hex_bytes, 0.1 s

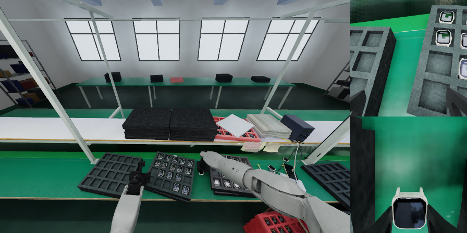R 218 887 524, -1 100 7, 99 2 -16, 38. L -235 764 437, -10 64 76, 99 16 0, 89. Base. Camera 955, 0 55 84, 100 0 0

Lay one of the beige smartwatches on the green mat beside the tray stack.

7DD81B8587EE7F3809AF5800800800800800800032800800800
